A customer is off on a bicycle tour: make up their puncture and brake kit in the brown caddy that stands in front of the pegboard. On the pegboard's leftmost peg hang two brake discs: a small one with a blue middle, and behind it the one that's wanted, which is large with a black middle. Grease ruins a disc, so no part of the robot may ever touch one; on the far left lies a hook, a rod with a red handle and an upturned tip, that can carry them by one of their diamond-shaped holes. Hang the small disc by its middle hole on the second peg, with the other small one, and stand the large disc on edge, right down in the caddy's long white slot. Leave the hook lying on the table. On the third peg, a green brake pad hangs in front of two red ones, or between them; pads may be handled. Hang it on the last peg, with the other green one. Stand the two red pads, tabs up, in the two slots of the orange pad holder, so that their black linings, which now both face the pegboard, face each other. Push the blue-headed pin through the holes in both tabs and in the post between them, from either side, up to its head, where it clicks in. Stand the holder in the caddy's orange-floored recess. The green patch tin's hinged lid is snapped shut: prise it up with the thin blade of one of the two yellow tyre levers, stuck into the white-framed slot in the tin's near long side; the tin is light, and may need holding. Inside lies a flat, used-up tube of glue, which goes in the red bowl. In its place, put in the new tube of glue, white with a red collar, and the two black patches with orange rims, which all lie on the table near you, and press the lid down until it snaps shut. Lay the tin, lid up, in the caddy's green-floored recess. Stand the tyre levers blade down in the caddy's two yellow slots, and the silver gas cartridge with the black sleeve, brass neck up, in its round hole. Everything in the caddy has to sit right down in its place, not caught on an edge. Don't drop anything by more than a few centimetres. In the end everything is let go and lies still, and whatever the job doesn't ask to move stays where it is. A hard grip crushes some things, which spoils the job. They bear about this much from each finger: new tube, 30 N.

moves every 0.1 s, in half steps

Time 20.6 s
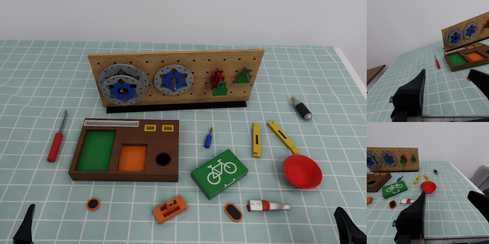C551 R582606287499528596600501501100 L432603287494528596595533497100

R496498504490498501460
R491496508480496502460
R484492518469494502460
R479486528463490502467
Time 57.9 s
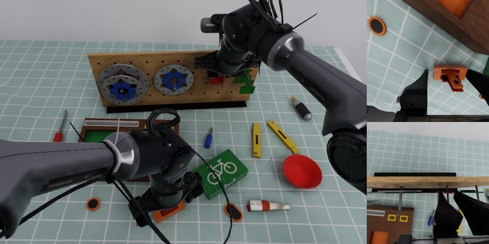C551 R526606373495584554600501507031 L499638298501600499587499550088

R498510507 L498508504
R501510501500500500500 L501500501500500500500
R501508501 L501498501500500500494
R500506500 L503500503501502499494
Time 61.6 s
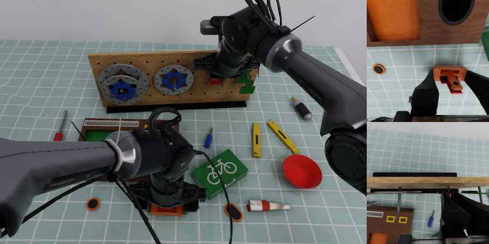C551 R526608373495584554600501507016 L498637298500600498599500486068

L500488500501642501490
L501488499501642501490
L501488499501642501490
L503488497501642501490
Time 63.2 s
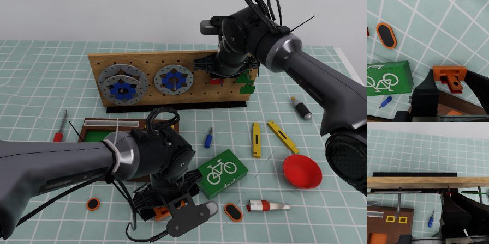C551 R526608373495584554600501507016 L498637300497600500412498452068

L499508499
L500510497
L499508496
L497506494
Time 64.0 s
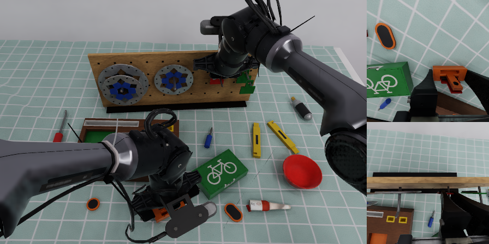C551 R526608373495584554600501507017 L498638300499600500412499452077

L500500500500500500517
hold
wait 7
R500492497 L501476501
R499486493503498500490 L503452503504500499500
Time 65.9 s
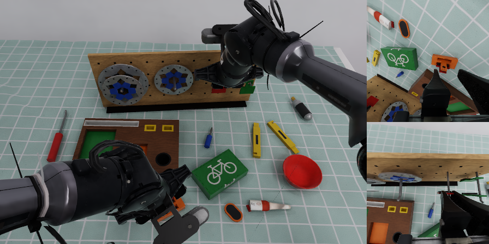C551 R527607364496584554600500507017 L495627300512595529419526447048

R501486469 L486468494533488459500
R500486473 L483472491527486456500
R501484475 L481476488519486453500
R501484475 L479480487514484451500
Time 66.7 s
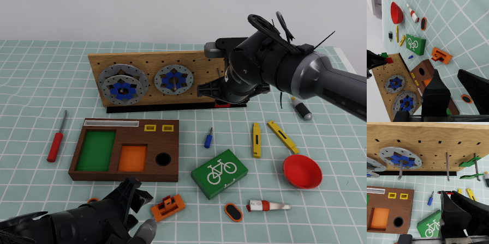C551 R528608351497585552600499507017 L485623294544576548452565441048

R489494423502496493490 L488486490494486464500
R479490424504494493490 L490488490491488467500
R472490423507490493490 L492490488491488470500
R469488422507490493490 L491492487488488470500
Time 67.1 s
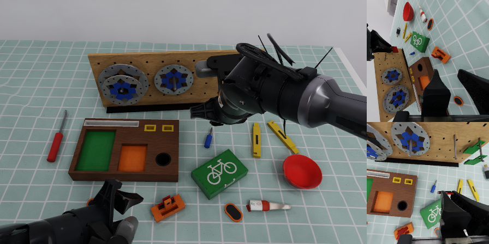C551 R524608337498585553599495512017 L482623293552570548469568434048

R476488445506492495490 L495490491492492477500
R475490447507490496490 L495492491491492478500
R472492438507488496490 L493492490489490477500
R464494427509486495490 L490494490487486474500
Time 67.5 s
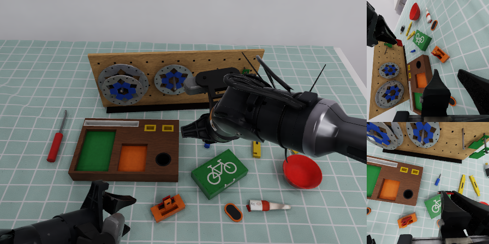C551 R519607328497583555598492517017 L480623291556567548481567428048

R471494445507488496490 L495494491489490480500
R472496447509488497490 L496494490489492480500
R471502442507486496490 L495494491488490478500
R466506431509482495490 L492494488487488477500
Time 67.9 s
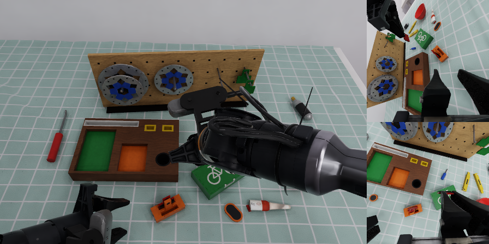C551 R514608317494582557596489525017 L478624290560565547493563423048

R472502447507486496490 L496494490489492483500
R474508448507486496490 L496496490486490483500
R475516444509484495490 L495496491485488481500
R471524434507482493490 L493498490482486478500
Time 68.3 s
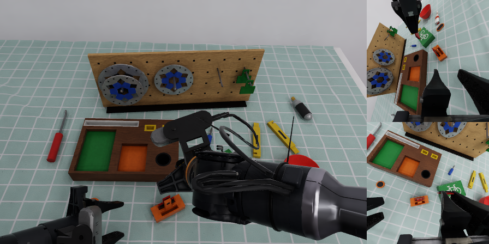C551 R509611308491580559593486533017 L476624289562563547505557418048

R478516450506486495490 L497496491486492483500
R478522453506486495490 L497498491485492481500
R479530454506486492490 L496502490482490481500
R479538454507486490490 L496504487479488481500
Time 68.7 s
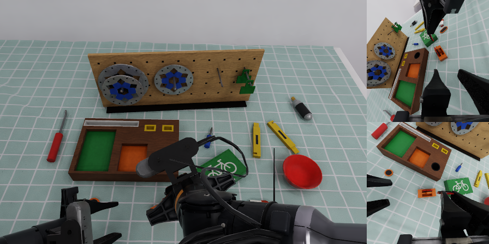C551 R505615299488579560590483541017 L475623288565560547516550415048

R486530467506488492490 L499504490484492485500
R487528480504492493490 L499504490482490484500
R486526488504494496490 L496504490481490482500
R486526491504496496490 L496504490479488481500
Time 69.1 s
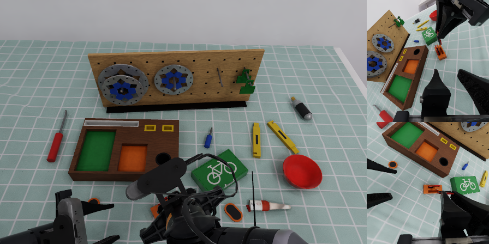C551 R502620295487578561587480544017 L474624288566559547525541412048

R490520493503496497490 L499504490482492484500
R492518497 L500504489479492484500
R493516501 L499504490478490482500
R494516503 L499504490477490481500
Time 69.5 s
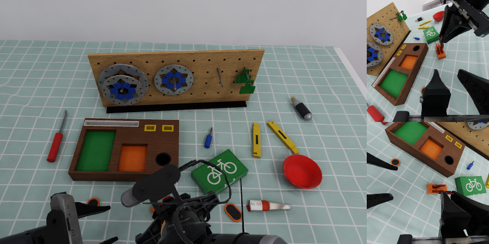C551 R500623294486579560587480546017 L473625287568558545534530411048

R494510503 L500502492482492484500
R497504503 L499504490478490479500
R497498503 L499506490471486475500
R497496503 L500506489470486473500
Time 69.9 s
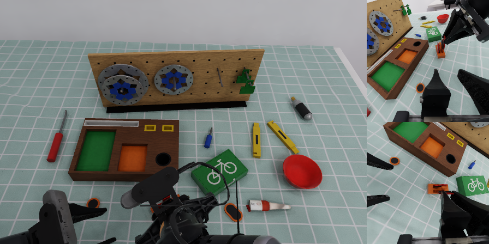C551 R500625294487579560587480546017 L472626286570557543543515411048

R497496503 L502504490471488475500
R497496503 L503502492481494482500
R499496501 L504498493489498488500
L506496495495502494500
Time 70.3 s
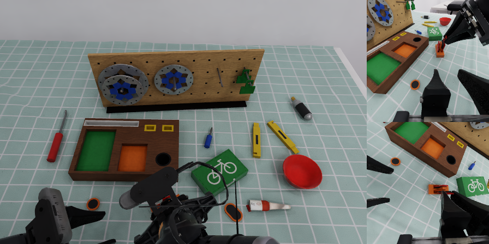C551 R499624294486578561586480546017 L472627285573555541548502412048

L504496496
L506498497
L503496500
L503496500
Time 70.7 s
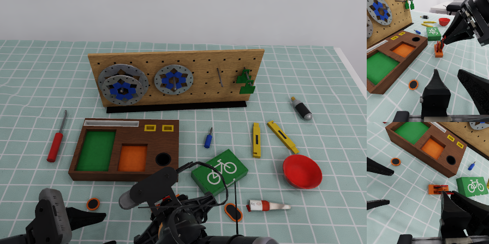C551 R499624294486578561586479546017 L472627284574555539547500412048

hold
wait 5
R497502500
R497504500
R496508501
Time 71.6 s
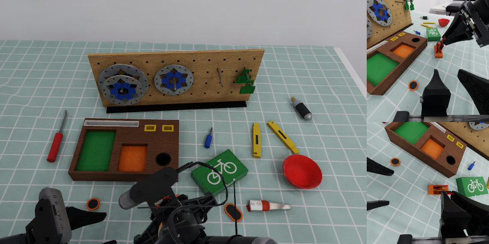C551 R499624294487578561586479546017 L472626284574555539547500412048

R496510501
R493510501
R492510500
R491510503
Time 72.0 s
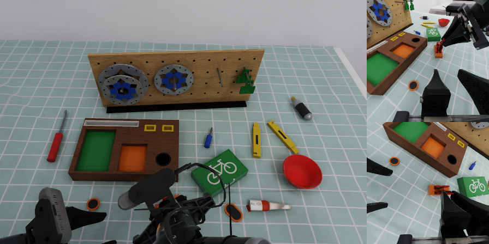C551 R499626295487578561586478545017 L472626284574555539547500412048

R494510505501500501490
R501514504499502501490
R506518503496502504490
R504512502492500512490
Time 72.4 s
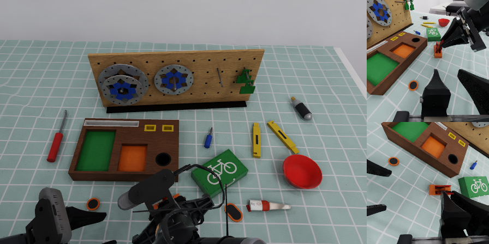C551 R498627295487578561587479545017 L472626284574555539547500412048

R504508502491498517490
R504508502489498524490
R506510500486498526490
R507512499485498525490
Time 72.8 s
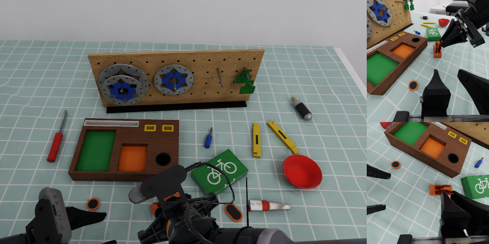C551 R499627296478578558589491545017 L472626284574555539547500412048

R509516497485498522490
R502518493488498514490
R496520490491498505490
R496522487493498501490
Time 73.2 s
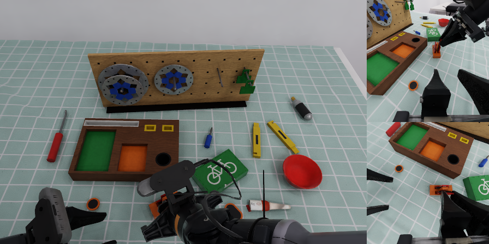C551 R499627297472578556589499546016 L472626284574555539547500412048

R498522489493498501490
R498522489493498501490
R498520489494498500490
R499522487494498500490
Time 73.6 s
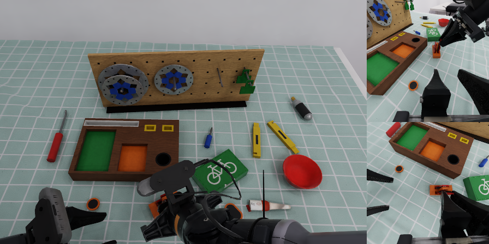C551 R499627297472578556589500545016 L472626284574555539547500412048

R499522487494498500490
R500520489494498500490
R502520490493498498490
R502520490493498498490
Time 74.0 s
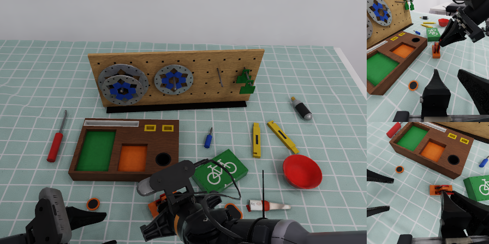C551 R499627297471578556589500546016 L472626284574555539547500412048

R500520489493498498490
R499508487499494493490
R498496486503492489490
R501490486508488482490
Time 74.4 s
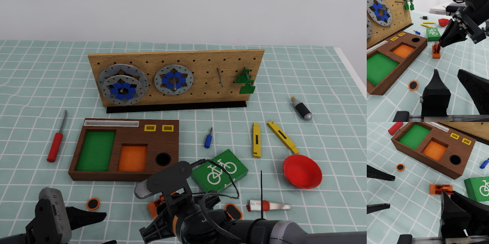C551 R498627296471578555587497549016 L472626284574555539547500412048

R502482485512484475490
R512472492514484474490
R518462499515484475490
R530454502512490483490
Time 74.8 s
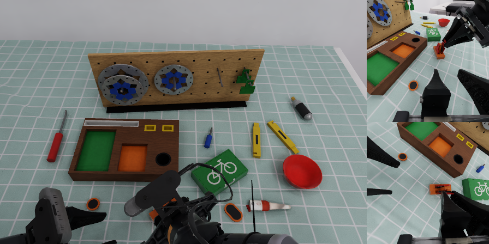C551 R499626293477579557580482557016 L472626284574555539547500412048

R537444507507494490490
R530454505504500496490
R522472506
R511490506
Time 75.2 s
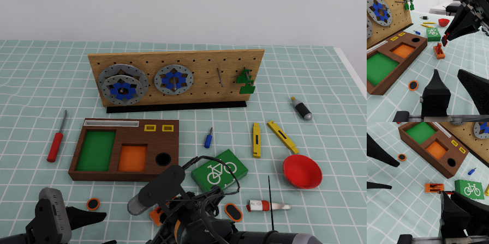C551 R502621293477578558578479559016 L472626284574555539547500412048

R505498506
R501502507
R497506508
R493504507
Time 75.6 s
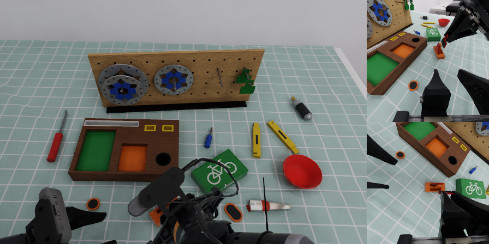C551 R502623293479579557578479558016 L472626284574555539547500412048

R491498508
R487496507
R484496507
R484496507
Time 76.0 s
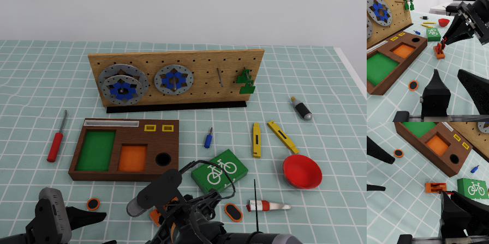C551 R501626294480579558579478557016 L472626284574555539547500412048

R488490505
R491486505
R491484505
R494484505
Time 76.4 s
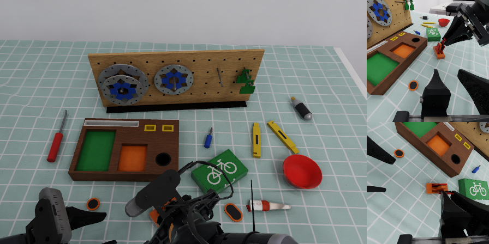C551 R501626294480579558579478557016 L472626284574555539547500412048

R494484505
R496488504
R497490503
R499492501
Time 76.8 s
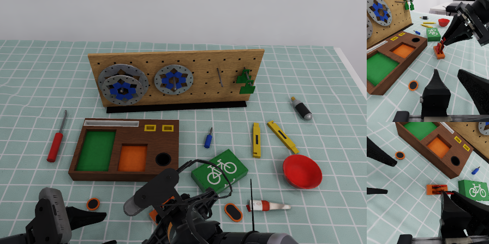C551 R500625294479578558579478558016 L472626284574555539547500412048

R499494501
R501494501
R501496501
hold
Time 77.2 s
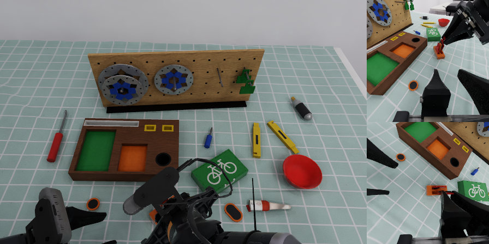C551 R500624294478578559579479558016 L472626284574555539547500412048

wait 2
R506508497500496497490
R510514493499496496490
R507518493499494496490
R503518492500494497490
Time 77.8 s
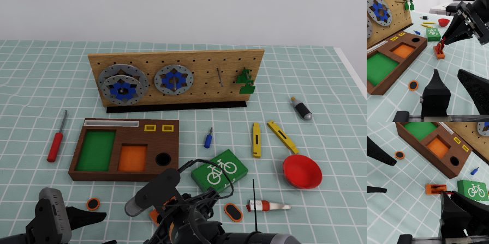C551 R501625294479578559578477558016 L472626284574555539547500412048

R496516493500494500490
R493514496
R489514497499496501490
R487516498
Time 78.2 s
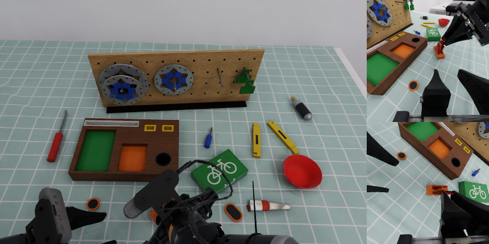C551 R500625294477577559577478560016 L472626284574555539547500412048

R496522498496498501490
R504526502496500501490
R506524500
R508520500491500505490
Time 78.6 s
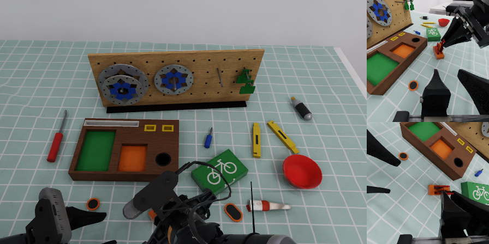C551 R499627294475577558577480560016 L472626284574555539547500412048

R506512500488500511490
R508514500484500518490
R508514500481500523490
R507516499481500523490
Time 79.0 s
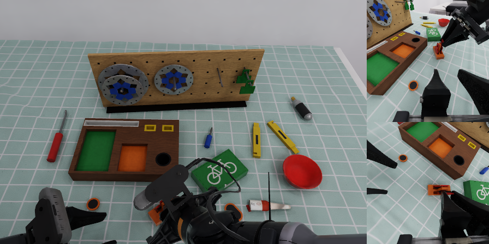C551 R500627296468578553579492561016 L472626284574555539547500412048

R507516496482498519490
R502520493487498509490
R496522490490496504490
R496522490494498500490
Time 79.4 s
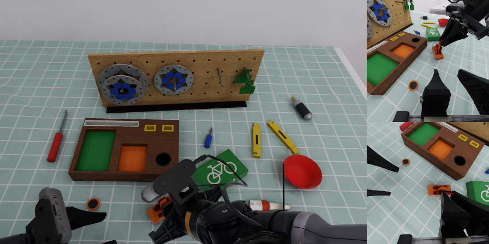C551 R499627296462578550579500561016 L472626284574555539547500412048

R499522490494498500490
R499522490493498498490
R500522489494498497490
R502522490494498497490
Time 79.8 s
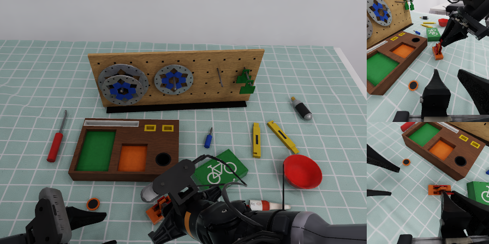C551 R499627296461578549579500562016 L472626284574555539547500412048

R502522490493500498490
R502522490493500498490
R500520492
R503520492
R503520492
R503520492
R502510490502500493490
R500498489506500489490
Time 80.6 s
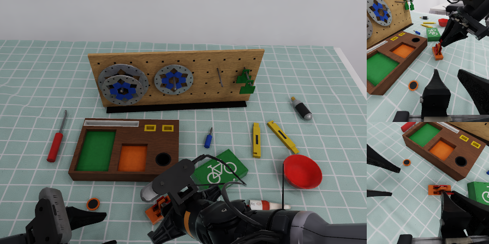C551 R499627296461578549579500562016 L472626284574555539547500412048

R508494488511502479490
R510490488514502474490
R521478494517504474490
R528466498516502477490
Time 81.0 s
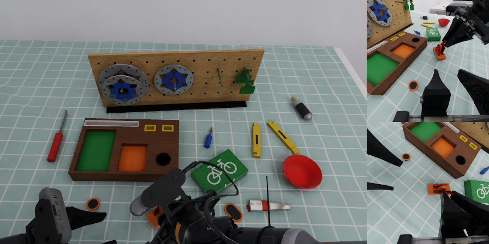C551 R500626293471579554578486562016 L472626284574555539547500412048

R537458504513502482490
R541448506509502489490
R530458505504502496490
R520476504
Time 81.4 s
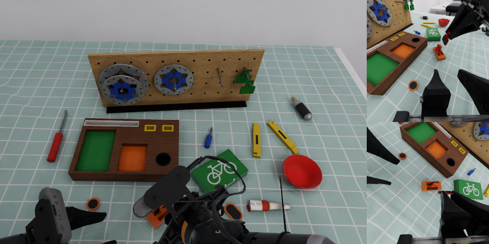C551 R503620293475578557576480561016 L472626284574555539547500412048

R510496505
R505504506
R501510507
R497512506
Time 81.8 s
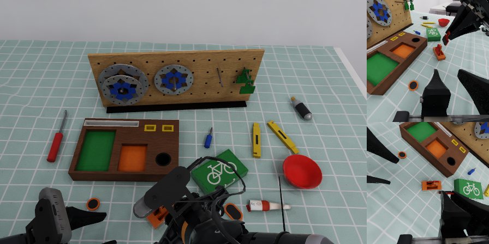C551 R503622293476578557576479561016 L472626284574555539547500412048

R493512507
R491506505
R488504505
R486504505
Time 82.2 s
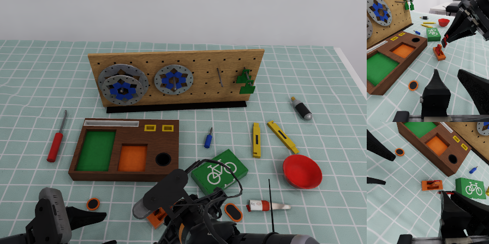C551 R503624293478579557577478560016 L472626284574555539547500412048

R487502504
R489498502
R491494503
R493492504
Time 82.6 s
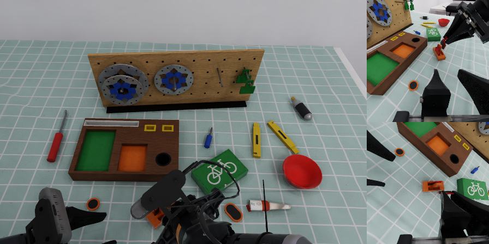C551 R502625294477579557577478560016 L472626284574555539547500412048

R494492503
R494492503
R496494501
R497494503
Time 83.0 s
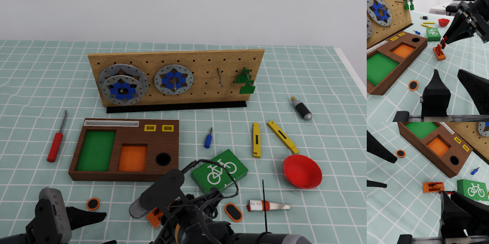C551 R502625294477578558577478560016 L472626284574555539547500412048

R499496501
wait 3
R501490499501494501490
R502480496501490501490
R502470493501486501490
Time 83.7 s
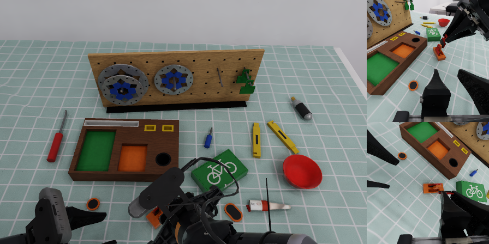C551 R501622294474577558576478562016 L472626284574555539547500412048

R505470490501484499490
R506484492499490499490
R507496493
R503508494
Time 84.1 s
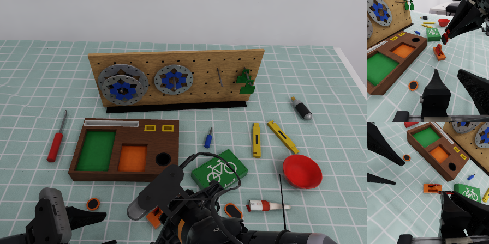C551 R501619293471577557572477566016 L472626284574555539547500412048

R497514494
R493518496
R490522495
R489522497
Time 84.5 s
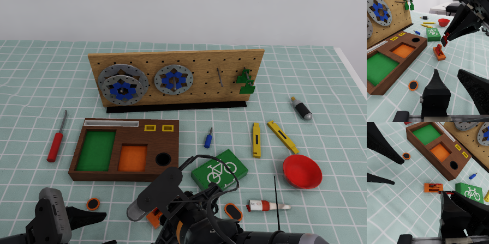C551 R501621293472577557572477566016 L472626284574555539547500412048

R489516500
R487514498
R487516498
R490514498
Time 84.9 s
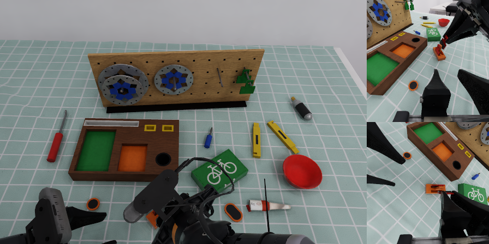C551 R499623293472577557572477565016 L472626284574555539547500412048

R493510498
R496506498
R496504498
R496504498
R496504498
